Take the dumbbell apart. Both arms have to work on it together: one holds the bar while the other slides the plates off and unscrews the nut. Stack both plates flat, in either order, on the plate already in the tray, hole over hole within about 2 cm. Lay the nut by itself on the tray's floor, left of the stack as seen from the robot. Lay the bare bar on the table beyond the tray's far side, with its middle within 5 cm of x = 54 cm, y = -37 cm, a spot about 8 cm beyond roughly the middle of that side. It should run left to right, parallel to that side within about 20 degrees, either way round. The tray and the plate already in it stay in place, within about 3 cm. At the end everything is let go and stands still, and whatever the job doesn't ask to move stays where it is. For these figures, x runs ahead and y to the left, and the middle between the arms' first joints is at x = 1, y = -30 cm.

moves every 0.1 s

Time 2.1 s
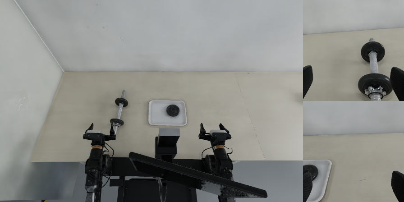C559 R586714340501527596600502498100 L434715339497527596599511500100

R494499502496496499500 L499503501492499500500
R488499504493493498500 L498505501484498499500
R483497505490490497500 L499506503479499498500
R482496506490489496500 L500505504478499497500
R480496508490488495500 L501506505477500495500
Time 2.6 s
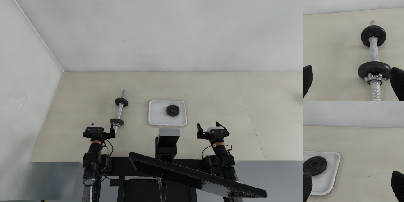C559 R581714341493536593600501507100 L434718340497546589599511498100

R479496509491488495500 L502506506477500494500
R478495510491488496500 L503506509477501492500
R478494511492487496500 L504506510478502491500
R477494512493487497500 L506505513479504490500
R476494513493486497500 L508505515480505488500
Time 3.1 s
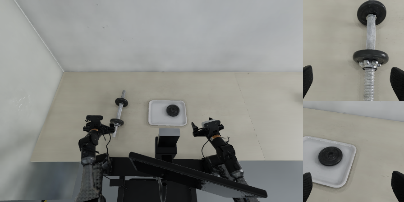C559 R572713344480549585597498524100 L434720343503573568600501495100

R475493515494485498500 L508506518480505487500
R474492517495484498500 L507507520481505485500
R473493519495483498500 L507507522483505484500
R471494520496483499500 L507508524484505482500
R469495522497483500500 L506508527486505480500
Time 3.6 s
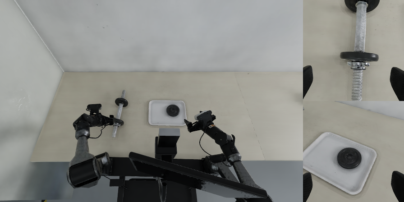C559 R559711351462557573588499547100 L436725352525587542597476491100

R469497524497484500500 L504509529488505479500
R469498524498485500500 L502509529491505479500
R472498522499487500500 L502507526494504481500
R476499519499489500500 L502506522496503483500
R484499512500492500500 L502502514498502488500
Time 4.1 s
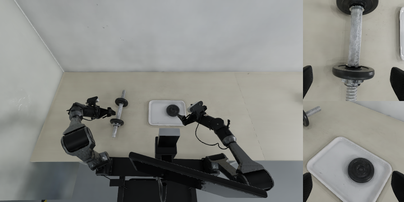C559 R550710360451559564580501560100 L436730363547583530588453492100

R486500510500493501500 L501501512499502490500
R487502510500494501500 L500501512499502490500
R487500510500494501500 L500502512500501490500
R488500509500495500500 L500501510500501491500
R489500507500495500500 L501500509500501492500
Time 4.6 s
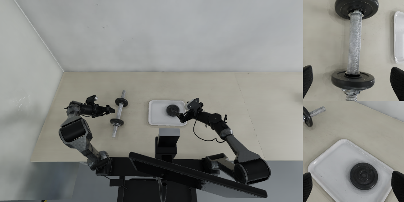C559 R546711364447559561576501565100 L435732367556578528583444492100

R489500507500495501500 L501499509500501493500
R490500507500495501500 L501500508500501493500
R490500507500495501500 L501500508500501493500
R492500505500496500500 L501499506500501494500
R494500502 L502497504501500496500
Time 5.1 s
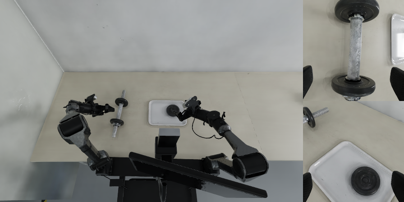C559 R544712366445559559574501567100 L434734369560575527579439492100

R495500501 L502496502501500497500
R496500501 L502496502501500497500
R497500501 L502496502501500497500
R497500501 L502496501
R497499500 L502497501
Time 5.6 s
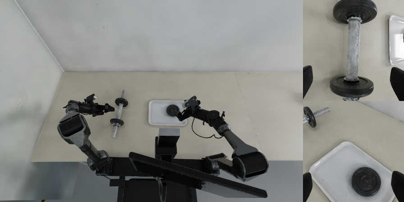C559 R543712366444559559573501568100 L435733370561574528578438492100

R498499500 L501498501
hold
hold
hold
hold
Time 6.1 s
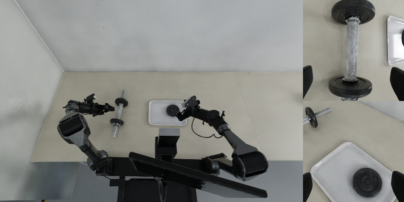C559 R543712366444559558573501569100 L435733370562573528577437491100

L509511505498501500483
L518522509496503500483
L522528512496503501492
L524531514497502502482
L524532515498501503483
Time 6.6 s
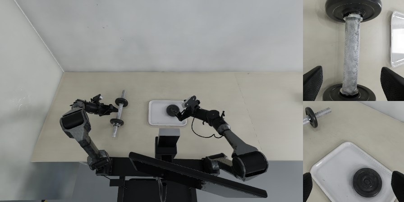C559 R543712366444559558573501569100 L441740372564573522576436492075

L520527512499501502492
L519525510500500502482
L519525508500500502483
L517523506500500502492
L514520503
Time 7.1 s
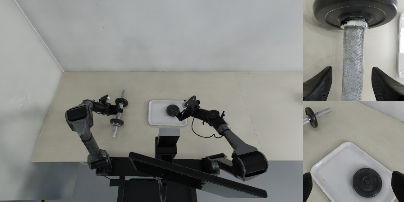C559 R543712366444559558573501569100 L450751377564574521577437491051

L509514500
L506510498
L504507497
L503505496
L502505495499500502460
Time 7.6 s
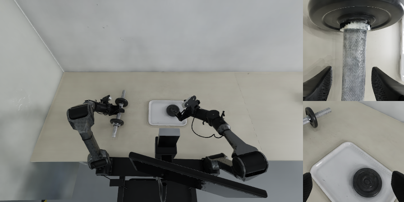C559 R543712366444559558572501569100 L451753378564574521577437491051

L502505495499500502460
L502504496499500501465
L501504497499500501477
L501504496499500502477
L501504497499500501477
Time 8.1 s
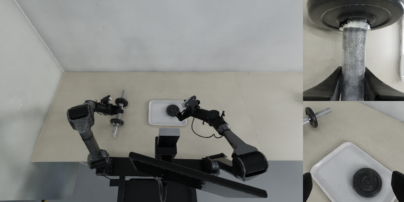C559 R543712366444559558572501569100 L451753378563574522577437492024

R487500507496498504500 L494497501501494501490
R473499514492497508500 L487491506502489501490
R471499515491496508500 L485489508502487501490
R468498516489497510500 L487483510504489500490
R465498517488496511500 L488476513506490500490
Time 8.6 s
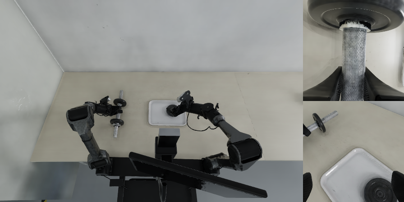C559 R532712372436559549568514572100 L449753378559576527579439499024

R469498515489497509500 L490474514507492500490
R467499514488497510500 L491462517508488499490
R464499515487497511500 L492451520509484498490
R469500513489497509500 L494448520510485497490
R468500513488497510500 L503440528510482496490
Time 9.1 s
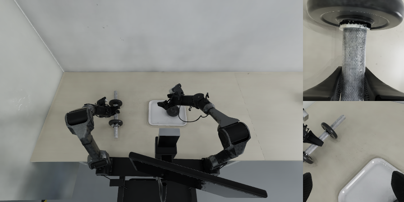C559 R519712378426557536561535571100 L444753377548581534583446513024

R465500513487497511500 L513431537510480494490
R474499509490498508500 L515432537511485493490
R486498503494499505500 L515435532513492492490
R493498501497500503500 L512439530515497493490
R483499506493498505500 L516435540515492495490
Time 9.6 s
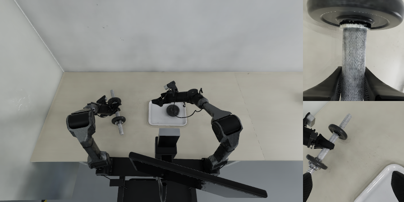C559 R510712381421555527556547569100 L446749380541583539580447528024

R484499506493499505500 L515436540515492496490
R490499503495500504500 L512436538515493495490
R496499499 L508436535516496494490
R485499504494498505500 L512431544517491496490
R486499504494499505500 L510431544517491496490
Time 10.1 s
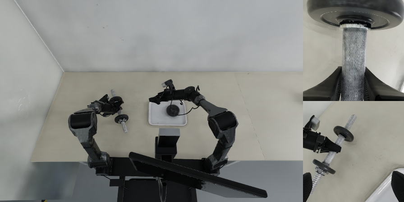C559 R506713384418553522553554566100 L450749382537584540578449536024

R490499502496499504500 L509431542517493496490
R496498500 L506433537518496495490
R498496500 L503435535518497496490
R499496500 L502436534518498496490
R499497500 L502436534518498496490
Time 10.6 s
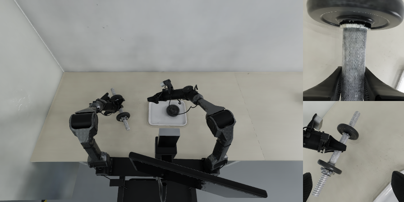C559 R504713384417552520551557564100 L451746384536583542577448538024

R497498501499500501500 L503438534517497497490
R485500504493498504500 L510440540514489498490
R476502506488497507500 L514444543511482499490
R478504505488498506500 L514448539511483499490
R479505503488497506500 L511447539512482500490
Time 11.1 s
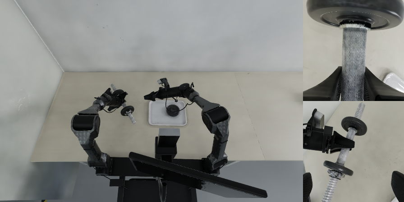C559 R498713386414548514546565560100 L456740390532583545571447546024

R480504502489497505500 L505446540514482501490
R481503502489497505500 L500444544516481502490
R486503501491498504500 L497442545519484501490
R493501500494499503500 L496442544521489500490
R493501500494499502500 L497440543523490500490
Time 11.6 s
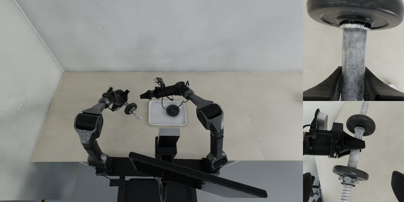C559 R491715387410544505540575552100 L458739391519589542564456563024

R495500500496499501500 L500441542523494500490
R494501500495499502500 L502440542523493499490
R497502499497499501500 L502440542524495499490
R498502499 L502439543525496498490
L502439543526498498490
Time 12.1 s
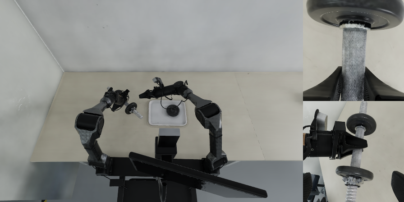C559 R489716387410543502538578550100 L458739391514590541561459568024

L503440543526500498490
L503439543526500498490
L503439543526500498490
R497500499497500501500 L503441541524497498490
R494501500495499502500 L503448537522495499490
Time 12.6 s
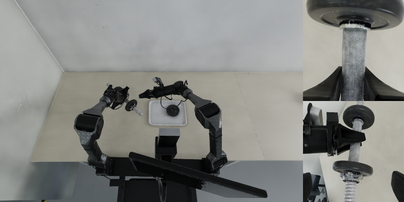C559 R489716387410543502538578549100 L458735394514587547560455566024

R492502500494499502500 L503456532518493499490
R492503500494499502500 L503461528516492499490
R494502499495499502500 L504463526515494498490
R497501500497499501500 L505464525515497497490
L506465525516500497490
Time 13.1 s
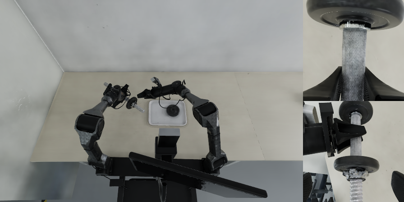C559 R486717387409540497535583544100 L457732396507587550554455571024

L506465526516501498490
L507466525516502498490
L506466525516502498490
L506468524515502497490
L506472520513502497490
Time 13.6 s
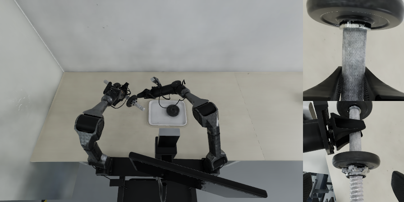C559 R486716387408540497535583544100 L458728400507583555554451568024

L505479516510502498490
L503488510507501499490
L501495505503500499490
hold
hold
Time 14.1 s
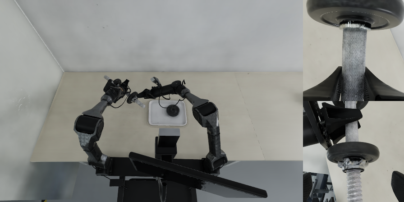C559 R486716387408540497535583544100 L459724403509579560555445563024

hold
R491507497501501501490
R482513495502501502490
R475518495502502502486
R472519496502502501490
R480514499501502500495
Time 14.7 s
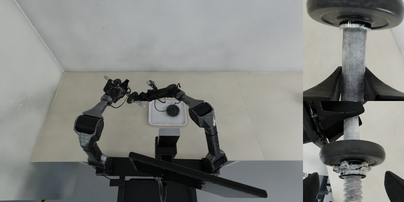C559 R479721385408538497533583544082 L459724403509579560555445563024

R485509502501502500489
R487504504502502501490
R490502505502502501495
R493502504
R496500503
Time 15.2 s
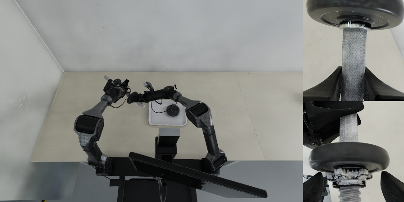C559 R474724384408539498534583544073 L459724403509579560555445563024

R498499503
R499499503501502500460
R499499503501502500460
R499499503501502500471
R500500503501501500483
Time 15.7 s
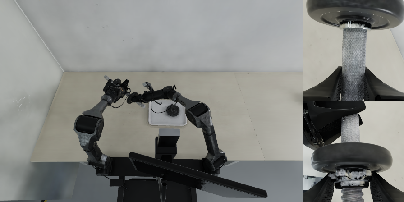C559 R474724384408538498534583544045 L458724403509579560555446564024

R500500503501501500483
R500500502501501500483
R500501502507501495490
R501501502514502489490
R502501503518503485490
R503501503521503483490
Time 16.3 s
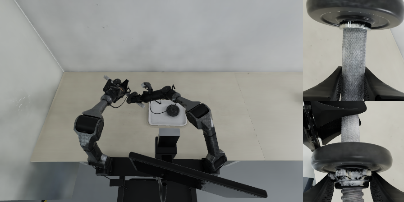C559 R473725384412547505542573554045 L458724403509579560555446563024

R503501503521502483490
R503500503521502483490
R503500503520503483490
R503500502520503483490
R503499502520503483490
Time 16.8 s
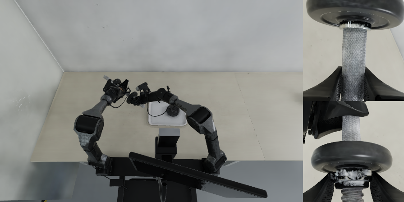C559 R474726385426563523557542571045 L458724403508579560555446564024

R503499502520503483490
R503499502520503483490
R503499501520503483490
R503499501520503484490
R503499501519502484490
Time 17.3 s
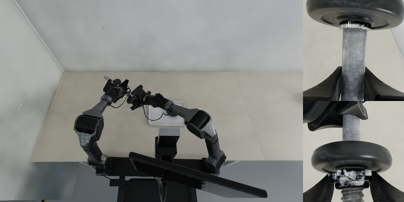C559 R475726386443570543564505576045 L458724403509579560555446564024

R503499501519502484490
R503499501520503484490
R503499501520503484490
R503499501520503484490
R502498501521502483490
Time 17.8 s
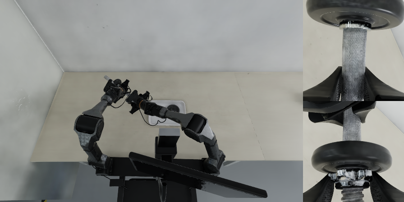C559 R476726386460566563563470572045 L459724403509579560555446564024

R502498501521502483490
R503498500521503484490
R504498499521503484490
R506498497521502484490
R507498495520502485490
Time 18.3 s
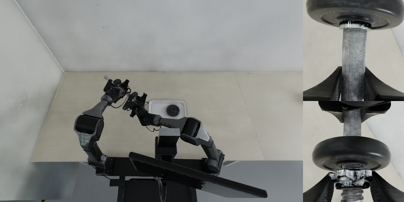C559 R478726386475554581553438558045 L459724403509580560555446564024

R506499496515501489490
R505499495512501491490
R506499494511501492490
R507499493512501491490
R507500493512501491490
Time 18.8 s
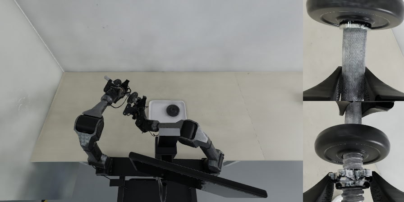C559 R481726384482543588544423547045 L459724403509580560555446564024

R504499496509501494490
R502499498505501498490
R501499499503500500490
hold
hold
